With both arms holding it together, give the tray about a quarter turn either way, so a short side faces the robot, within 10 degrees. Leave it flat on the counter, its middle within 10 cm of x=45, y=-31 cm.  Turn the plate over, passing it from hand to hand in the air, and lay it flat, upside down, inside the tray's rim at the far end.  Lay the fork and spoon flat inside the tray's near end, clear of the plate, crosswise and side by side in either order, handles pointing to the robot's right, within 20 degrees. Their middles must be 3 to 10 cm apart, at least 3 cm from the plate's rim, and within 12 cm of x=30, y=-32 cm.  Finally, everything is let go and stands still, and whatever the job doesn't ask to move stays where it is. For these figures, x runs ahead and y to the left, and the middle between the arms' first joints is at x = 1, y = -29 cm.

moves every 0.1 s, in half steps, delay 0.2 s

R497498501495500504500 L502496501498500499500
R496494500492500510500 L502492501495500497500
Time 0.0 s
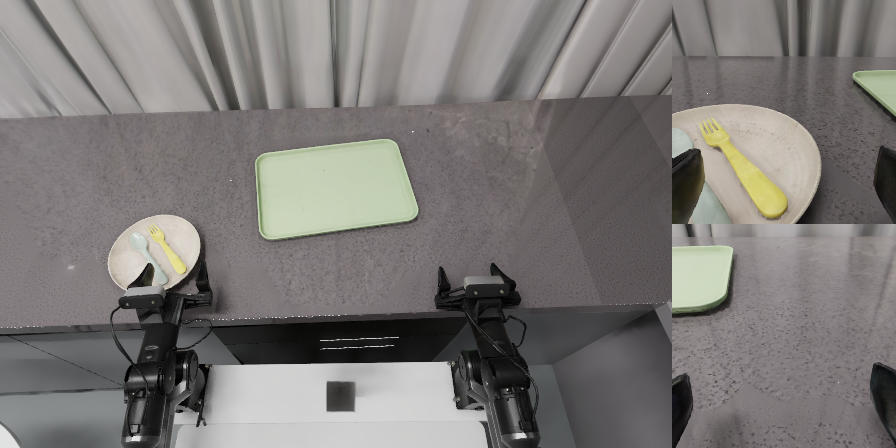C557 R564688344495526596600498506100 L416683344492515599600502507100

R491490500483502518491 L505486503490502492493
R490480501478502524491 L509480505486502488493
R484466507475504532486 L510460510484502487487
R484458512475506537490 L513446514484502484491
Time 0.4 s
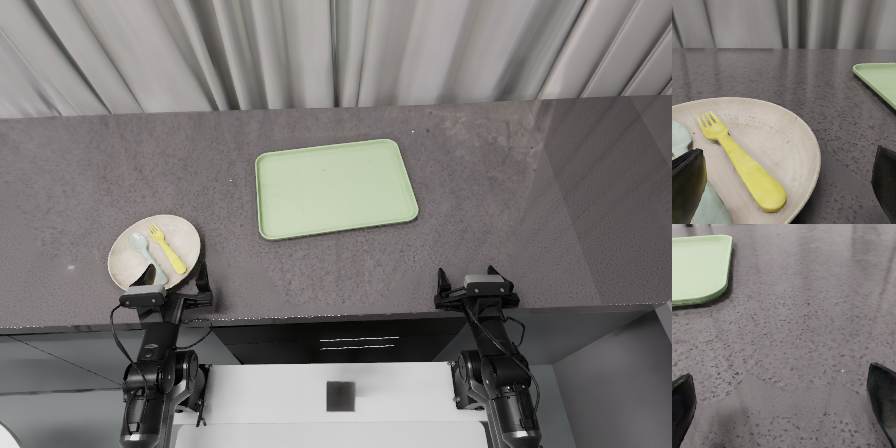C557 R563689344494532594600504505094 L416684344493519598600502507096

R481456517474510538486 L515436522482504483484
R480456519473512540490 L516432529480504482488
R478460522472512537486 L518432537478504481483
R478462524471514536490 L521434541478504481488
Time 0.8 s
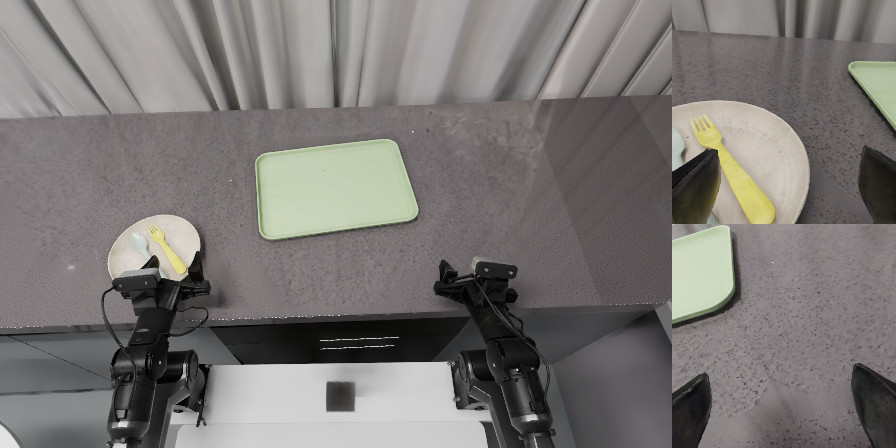C557 R560684345490545589597523499076 L417677346495530595600496506078

R477464529470518534486 L522440547477504480482
R478466531470520534490 L525444550477504480488
R476470535469524531485 L526448556477504480483
R480472537469526526490 L527452558477504480488
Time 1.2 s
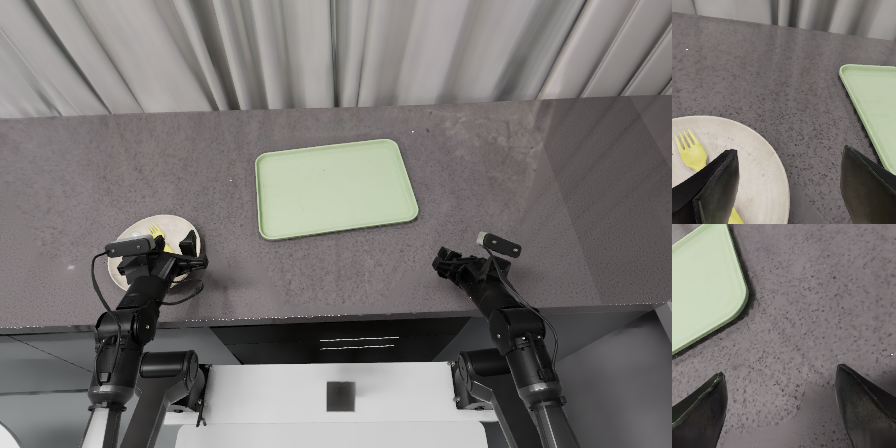C557 R556679349485558580588545484056 L420667353500544590599488506053

R481482538467528523487 L530462562476504482490
R484490537466528520492 L531470563474504481495
R481492538465528517500 L535474565474502481500
R479490538468528517500 L535472565476502482500
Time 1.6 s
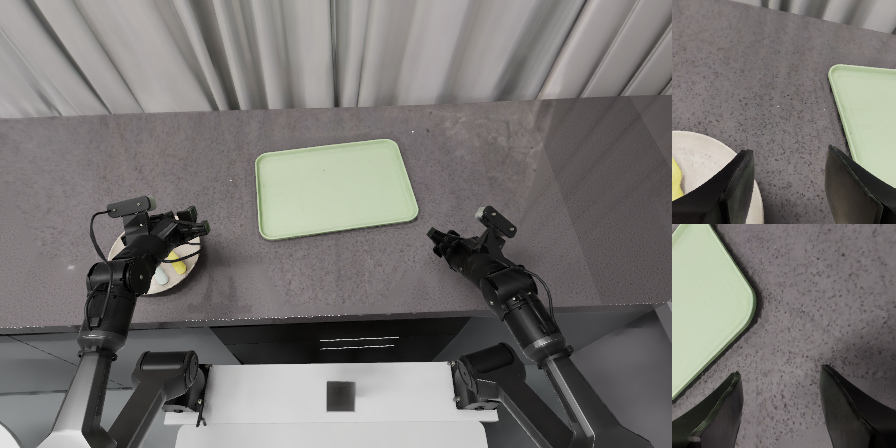C557 R552677354485569571577553465041 L423663362504555583598483507040

R474490538471530516500 L537476566476502482500
R472492537471534516500 L534474562476504485500
R471496536470536513500 L538480560477504483500
R472496537472536510500 L541484557479504484500
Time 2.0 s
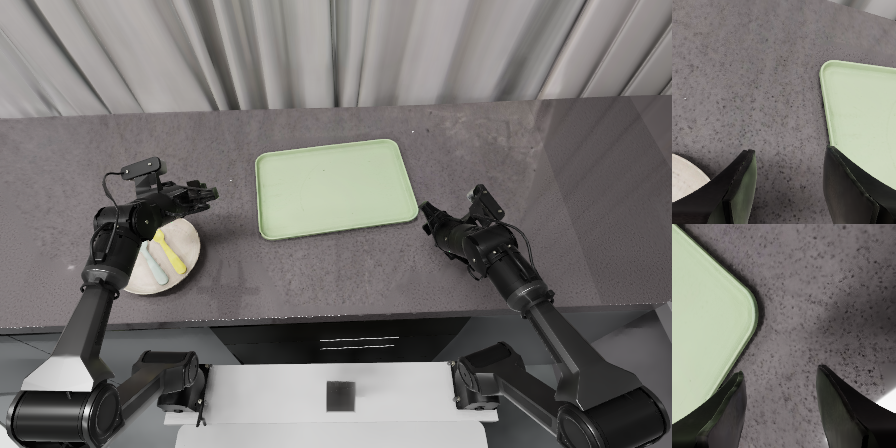C557 R547678361487580558564552443039 L426661375509568573597477510039

R475500537474538506500 L542490555479504484500
R474502534475538504500 L544490552479504484500
R475506532474540502500 L542492544481504485500
R476508530475540500500 L540490536483504486500
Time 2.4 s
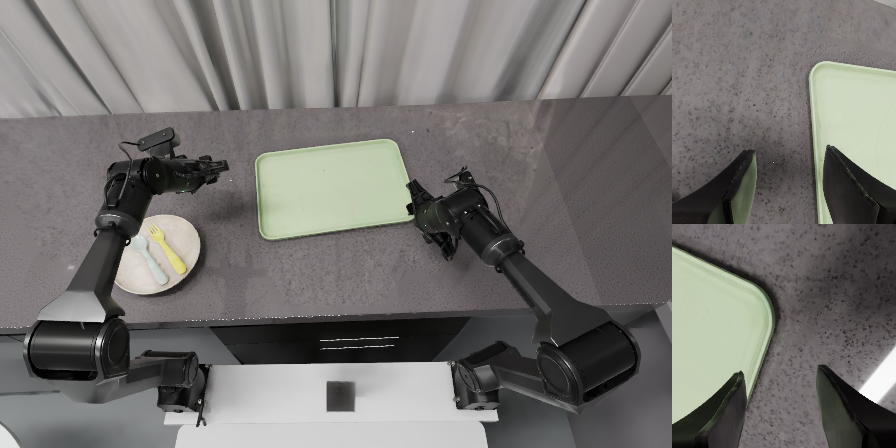C557 R540679369491588546545545423039 L431663387514576563595473512039

R490502515484528496500 L532484516490502490500
R494500510488526493500 L529478505494502490500
R496496507489524491500 L526476498496502491500
R499494506489522491500 L524474497496502491500
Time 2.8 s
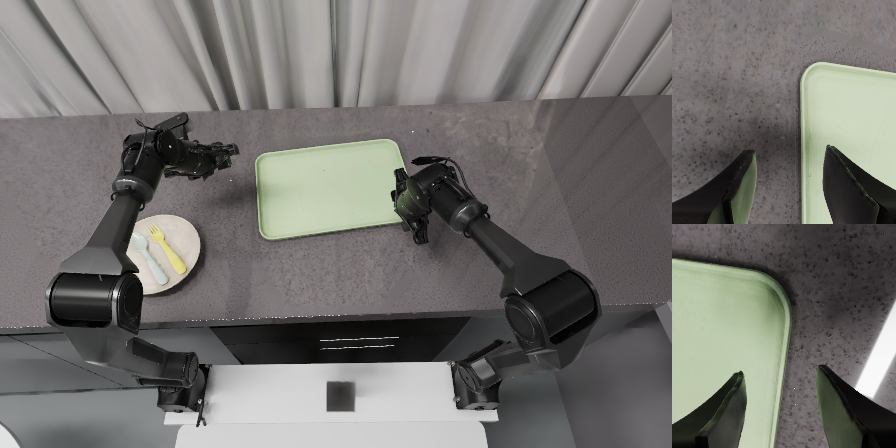C557 R534684375495593536527536411039 L434666395517582555594470514039

R506490501490518492500 L524472493496502491500
R511488497493516492500 L524470490498502492500
R511482497497510494500 L517468489501502494500
R511480497500504496500 L512468491505502496500
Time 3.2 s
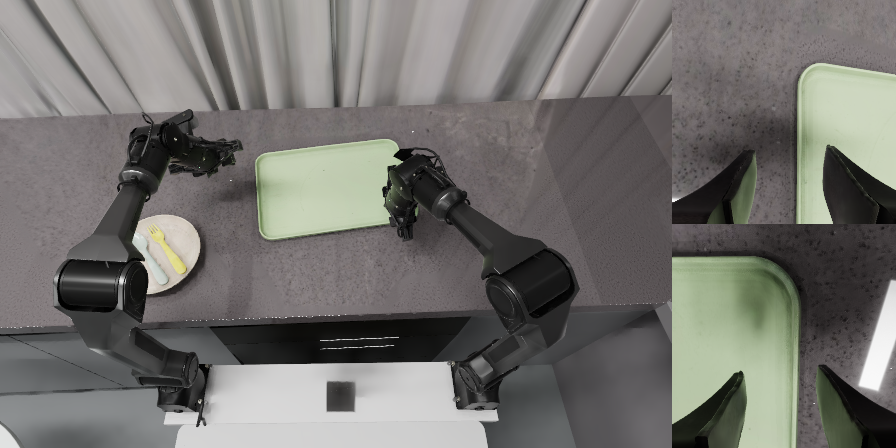C557 R530687379499595530516530406039 L436668399518584552594470516039

R513478498505500496500 L509466491506502497500
R509476500506498497500 L505464496508500498500
R506476501505498498500 L503464499510500499500
R511478497 L503462495510500499500
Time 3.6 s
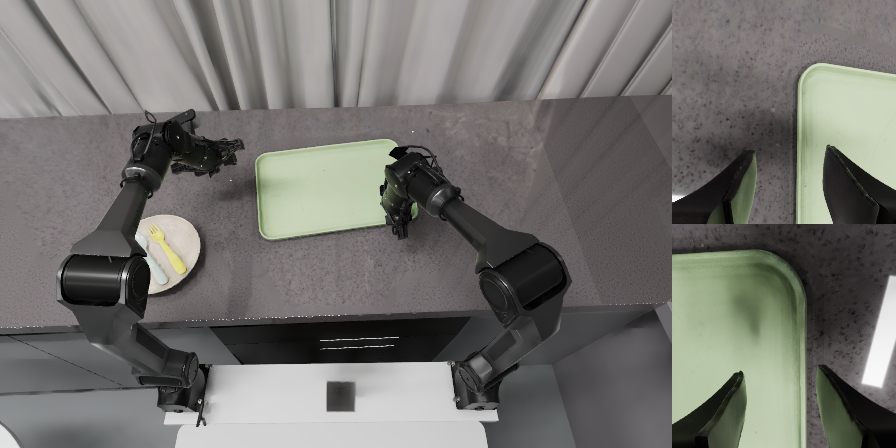C557 R528688380499595531514531406039 L436670400518584551594470516039

R513476493 L505460491510502499500
R514474492 L505458487508502498500
R515472490 L506460485506502497500
R515472490 L507462483506502497500
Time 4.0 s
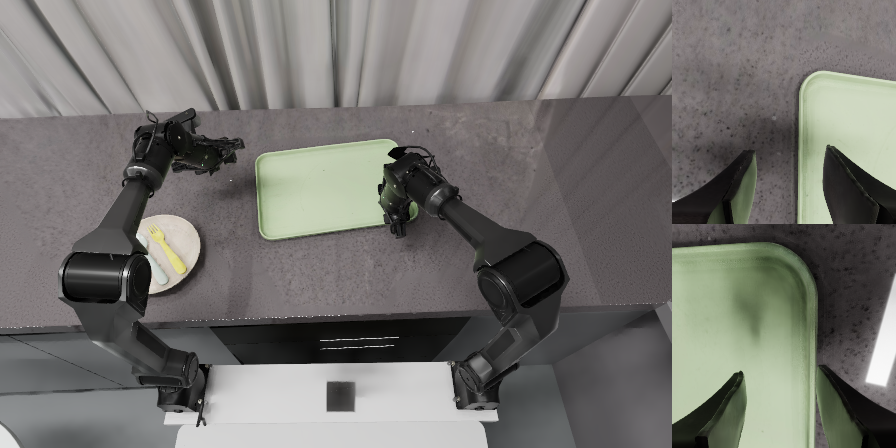C557 R528689381498595531514531406039 L435670401518583553594470516039

R515470490 L507460483506502497500
R515470490 L507460483506502497500
R515470490 L508462482506502497500
R515470490 L510462483506502497500
R515470490 L510462483506502497500
R515470490 L508462482505502498500
R515470490 L506462481
R516474488 L506462481
R512480491 L508462482505502496500
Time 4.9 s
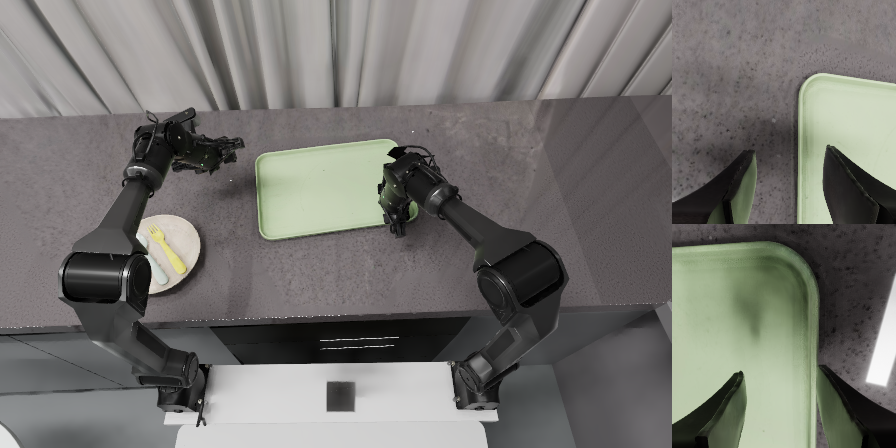C557 R528688381498595531514531406039 L435670402517583553594470516039

R510486494 L508462482505502496500
R508490498 L508462482505502496500
R508492498 L508462482505502496500
R508492498 L511462481505502496500
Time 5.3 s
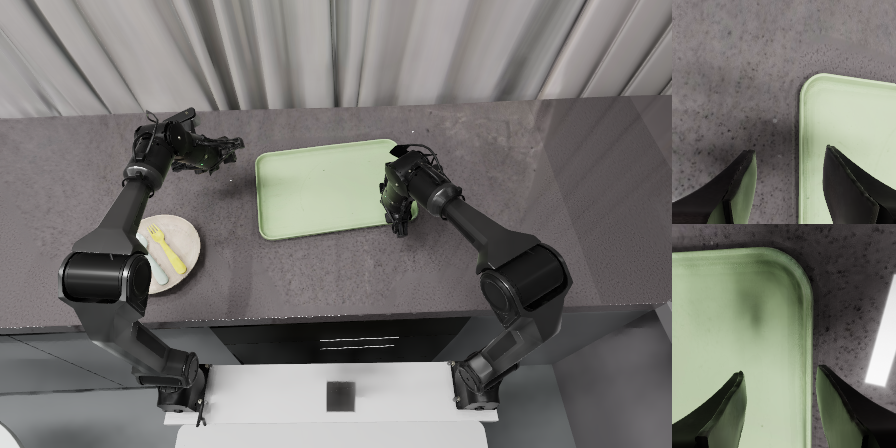C557 R528686380499595531514531406039 L435670402517583553594470516039

R508492498 L511462481505502496500
R508492498 L511462481505502496500
R508492498 L508462482505502496500
R508494498 L508462482505502496500
R505496498 L508464482
L507464483
L507464483
L507466483
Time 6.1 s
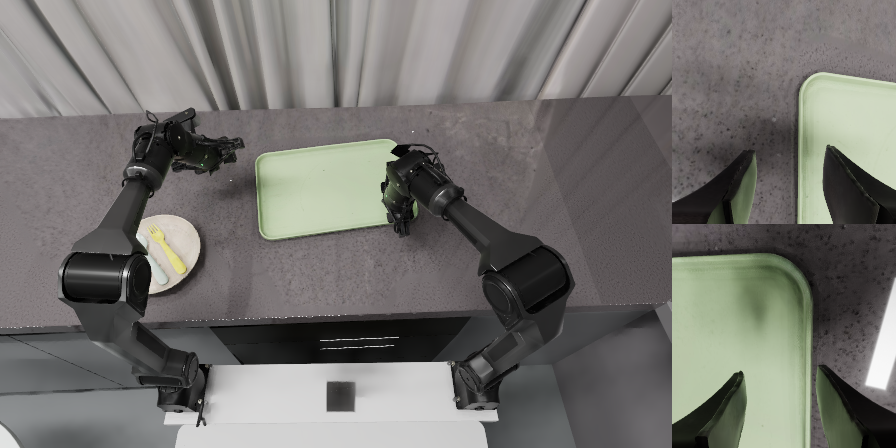C557 R529685380500595532515532406039 L435669401517583553594470516039

L509464484
L509464484
L507464483
L507464483
L507464483
L507464483
L506466485
L507472488
L504482493
L502490497
L502490497
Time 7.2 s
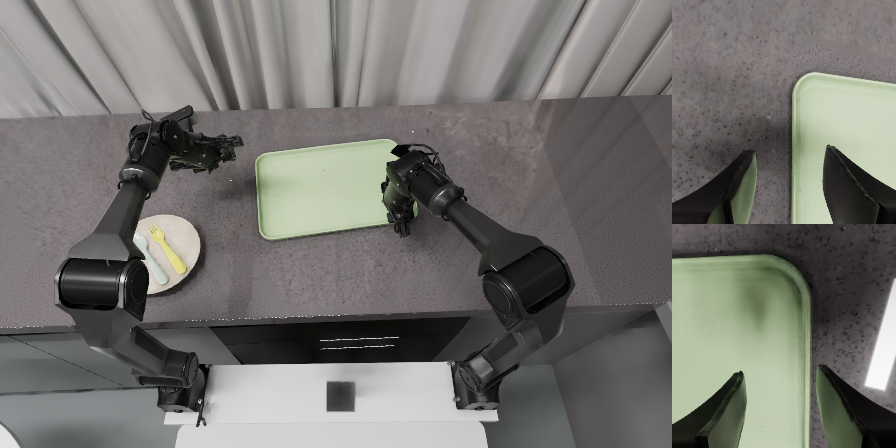C557 R529685380500595532515532406039 L436666400518582554594469515039

L502490497
L504490497
L504490497
L504490497
L502492497
L502492497
R499506502 L508500502495500497500
R497514501502500501500 L514510508487502495500
R495526504 L524528527480502491500
R494538506503500502500 L532550545472502489500
R494534506 L528544536478502490500
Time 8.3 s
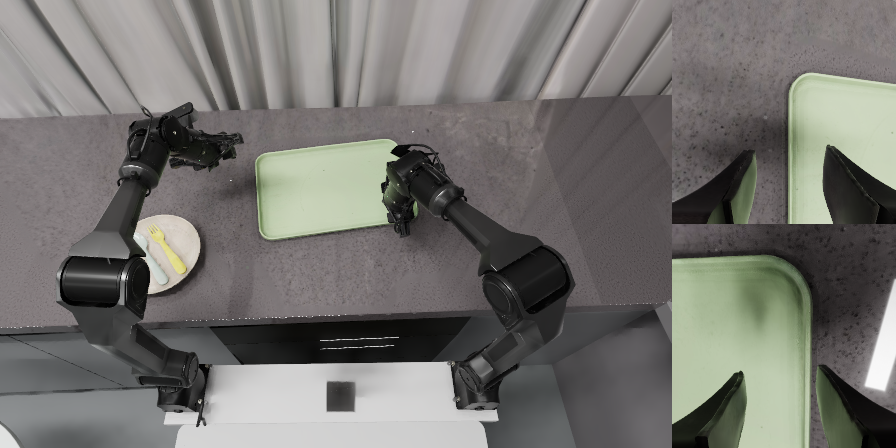C557 R529686380500595532515532407039 L437666402520583551594468515039

R495536504 L529552530477502492500
R496538503 L532556529477504492500
R496542503 L535560531477504492500
R496542503 L535570524477504492500
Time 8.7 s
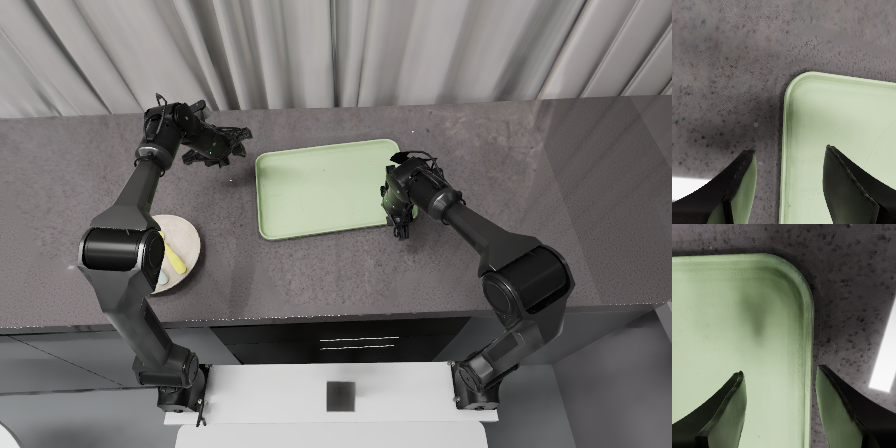C557 R529689380499594534516534407039 L440674408523588542593467518039

R496542503 L536574518479504493500
R496536503 L531560510481502494500
R497538501 L527550506487502495500
R499540502 L523542504491502495500
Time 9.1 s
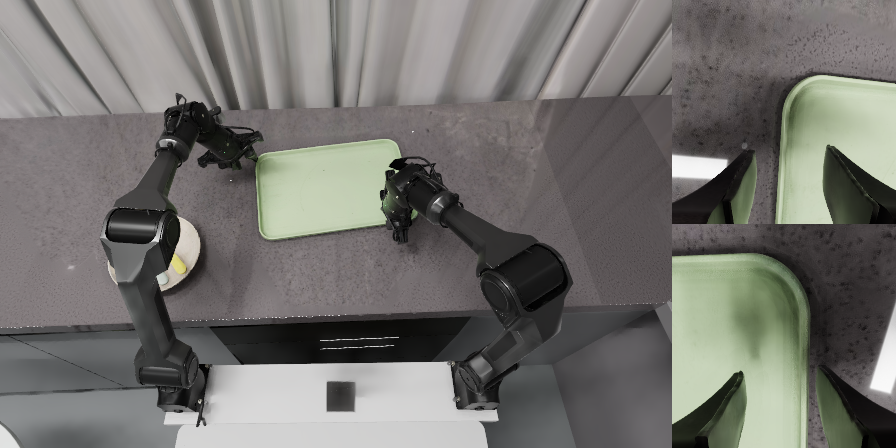C557 R529693381499594534515534407039 L443686414526591532592466520039

R501544503 L522540501493502496500
R501544503 L521540500495502497500
R501540503 L520536497
R500540500 L516532495
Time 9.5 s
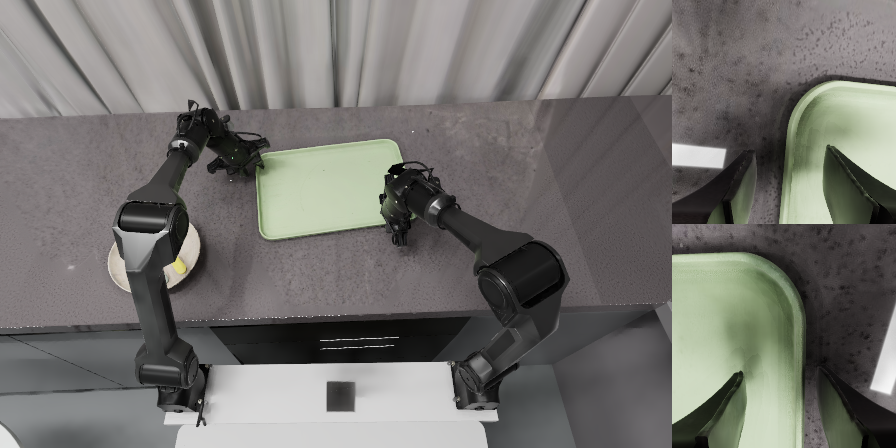C557 R529696381499594535516535408039 L446696417527592527592466522039

R501538494493502501500 L510524490
R503534486491502500500 L503520483492502502500
R503534486489502499461 L503520479490502501462
R503534486489502499461 L503520479490502501462
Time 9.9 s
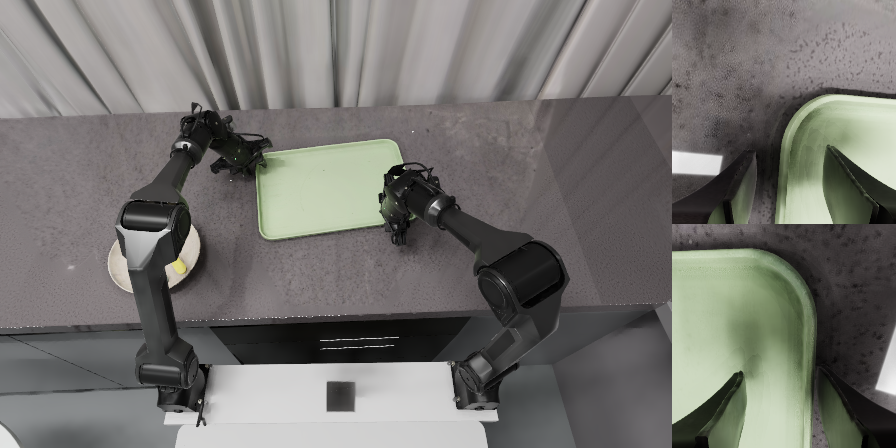C557 R529696382498593537516537408039 L446696419528591530591465521038

R501530489491502500476 L504516480492504502476
R501530489492502498482 L506516476490504501491
R501530489492502498482 L506516476490504501491
R501530489491502500482 L506516476490504501491
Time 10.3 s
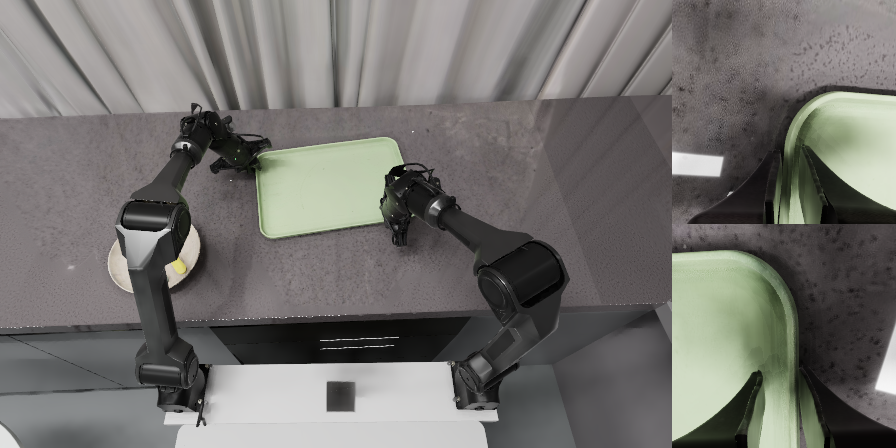C557 R529697382498593536515536408019 L446696419527591531591465521010

R502530488491502500490 L506516476490504501491
R501528487491502500490 L506516476490504501491
R500530488491500500490 L506516476490504501491
R500530488491502500490 L506516476490504501491
R498502487492500498490 L504484477490502501491
R496474486494500499490 L503452479493502501491
R496458486494500499490 L503436479495502502491
R492450489495502502490 L505422487501500498494
R491472491494504503485 L506438501504498497495
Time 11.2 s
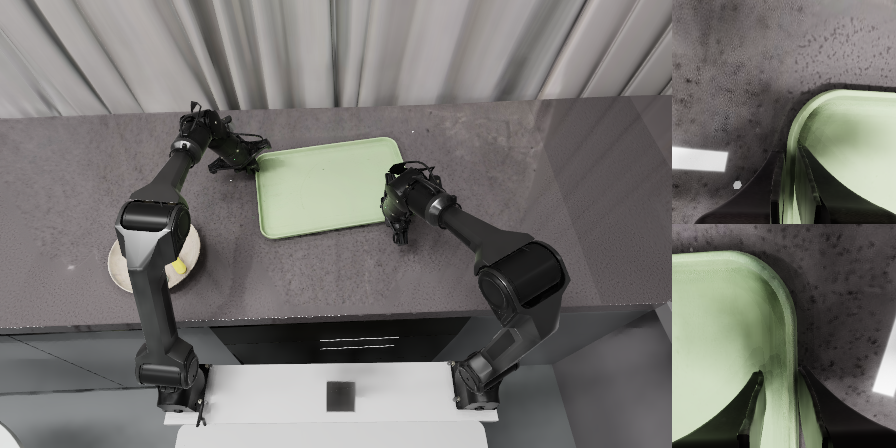C557 R530694382499593536517535408017 L445695417526593527592468521006

R491492495495504504486 L509456509508498498495
R490504497497504505487 L509466516511500497495
R492508498497504505487 L510474519511500497495
R492508498497504505490 L511478522511500497495
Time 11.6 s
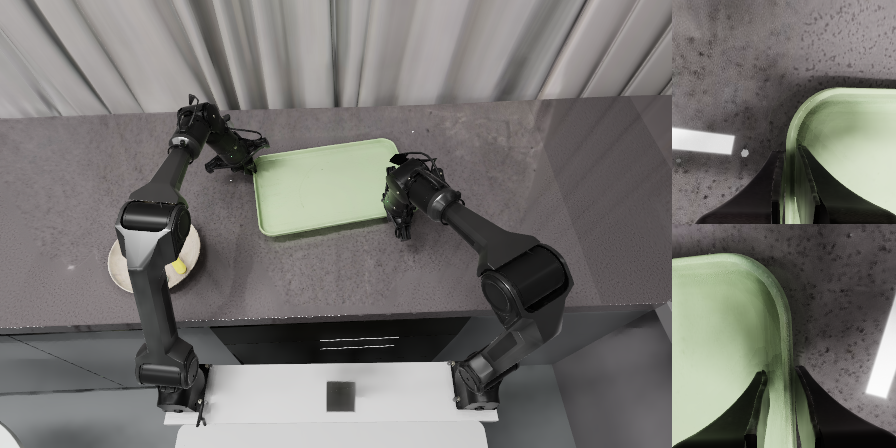C557 R530690381501594534517533407014 L445693414525594522593470523006

R494510499497504505490 L510484524509500496495
R494512499497504505490 L510486524509500496495
R494512499495504504490 L509484521509500496495
R492512498496504503490 L510480519511498497495
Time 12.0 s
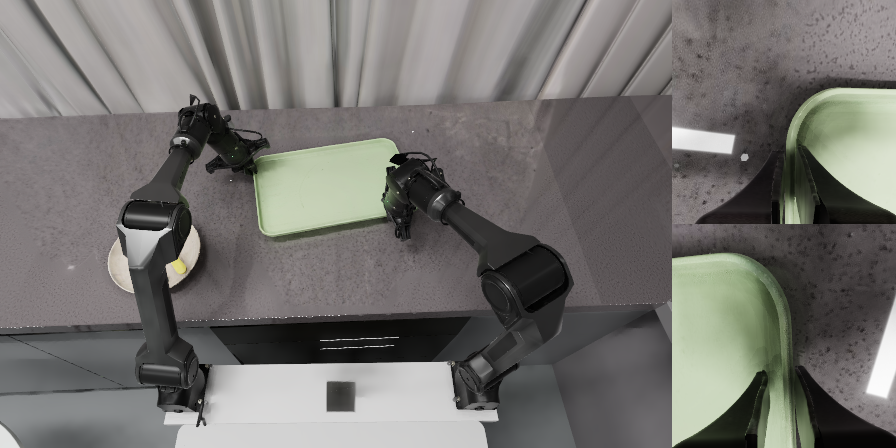C557 R530690381501594534517533407014 L445694415525595521593470523006

R492512498496504503490 L508476518511498497495
R492512498495504504490 L508476518511498497495
R495512497495504504490 L508476518511498497495
R494512499495504504490 L510476519511498497495
R492512498496504503490 L510476519511498497495
R492512498496504503490 L508478518511498497495
R493512496495504504490 L508478518511498497495
R495512497495504504490 L508478518509498496495
R494512499495504504490 L508478518509498496495
R492512498496504503490 L508478518511498497495
R492512498496504503490 L507478516511498497495
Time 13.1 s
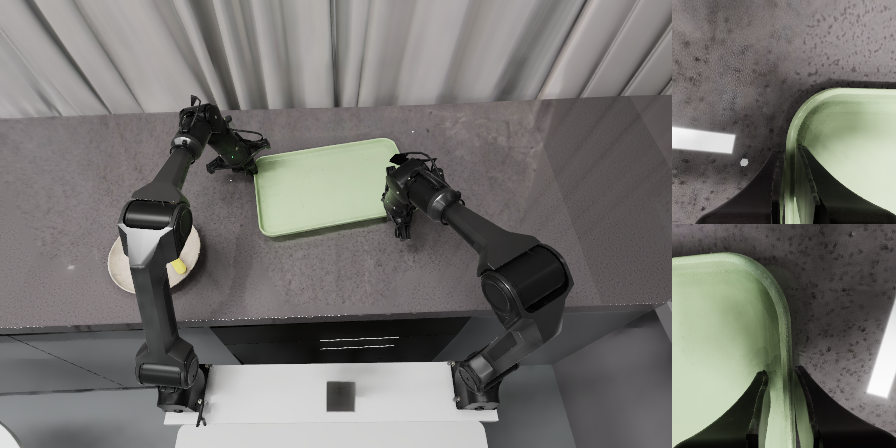C557 R530690381501594534517534407013 L445695415525595521593470523006

R492512498495504504490 L507478516509498496495
R495512497495504504490 L507478516509498496495
R495512497496504503490 L507478516509498496495
R492512498496504503490 L507478516509498496495
R494514506494500506490 L505472512515490494495
R497514514493498508490 L501468507521482491495
R498514533496484507490 L493464484516474493495
R497514546502476505490 L484462466510468494495
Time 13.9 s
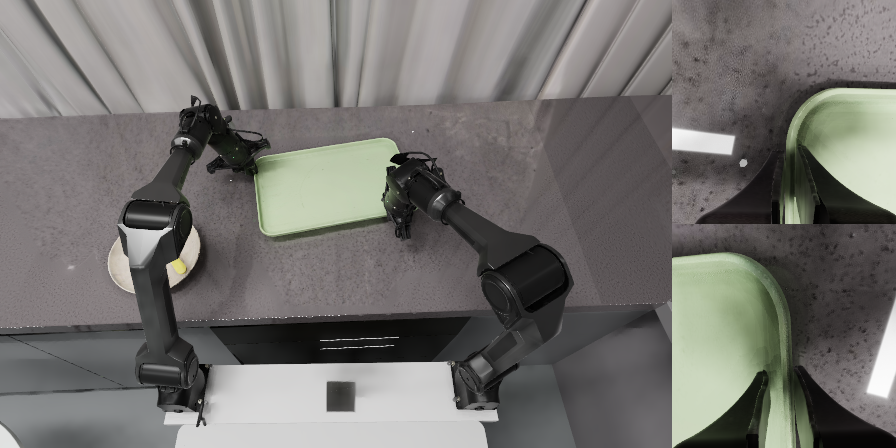C557 R531690382500594534519533408013 L445695414525594523592469524006

R498514558505468503490 L487462445501464494495
R499514564506464501490 L495462431498462492495
R496514548503474502490 L501464448499472493495
R493506558508474502495 L510472441496470491495
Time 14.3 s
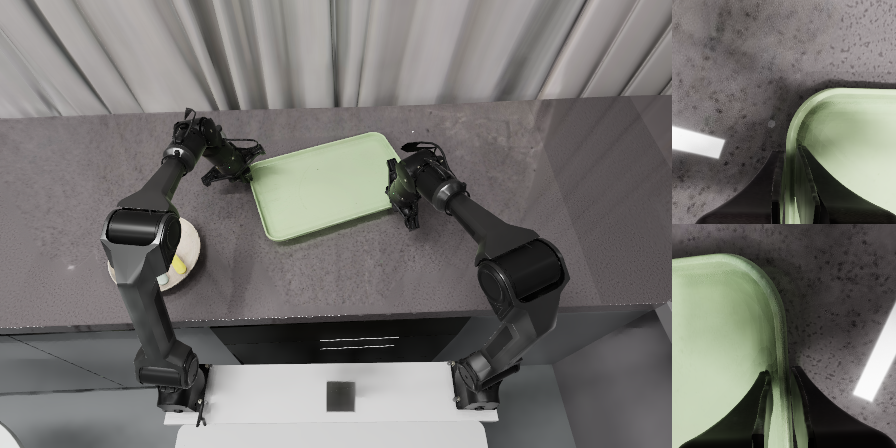C557 R532690387496594534533533412008 L442693407521594527587469538006

R493498567511470501495 L513480432493466487495
R490496559510476503495 L513480448495472488495
R486492563511474504495 L519482442494470485495
R483490568514470503495 L524482436494466485495
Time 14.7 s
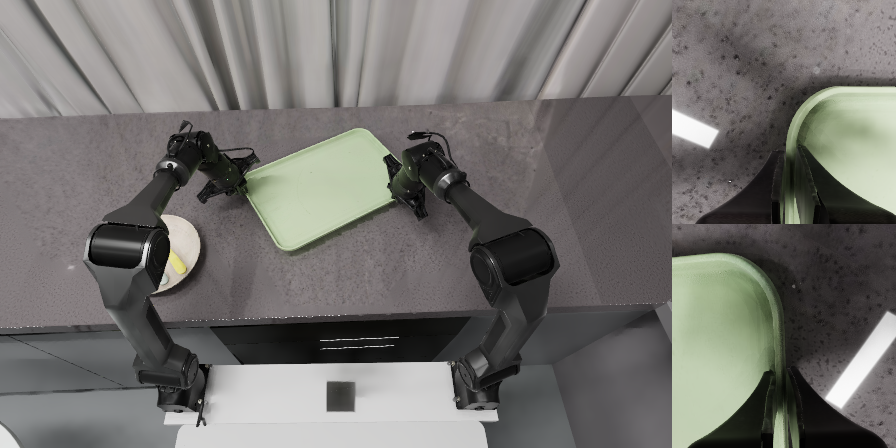C557 R534692395493594532552531421006 L441693395518595526578470555006

R482488557513478505495 L523482451498472487495
R479486559512474507495 L529484448496470486495
R473484565513470505495 L534486443497466485495
R467482571513462505495 L542486432496460482495
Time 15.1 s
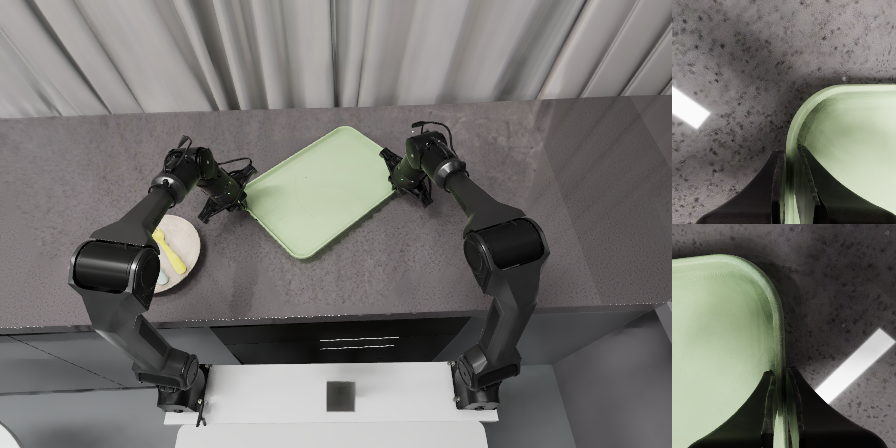C557 R534693401490594532564531430006 L442693386517595525568470567006

R460482569512458507495 L549486429495458481495
R452478567512458507495 L555486434497458480495
R446476568514456508495 L560484442500458479495
R434472569517456510495 L566484447500458479495
